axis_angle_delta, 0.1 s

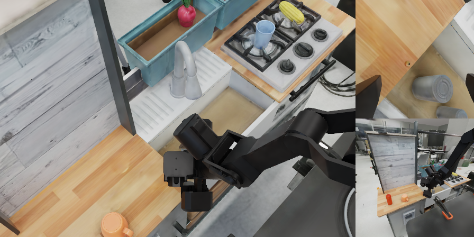R 468 68 169, 54 4 -84, 66 -64 39, 71. Camera 223 315 966, 37 -34 -86, -68 -73 0

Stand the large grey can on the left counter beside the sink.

position: 0.6 -3.6 -1.4; rotation: 0.47 0.13 -0.87 27.6; gripper: 7.1
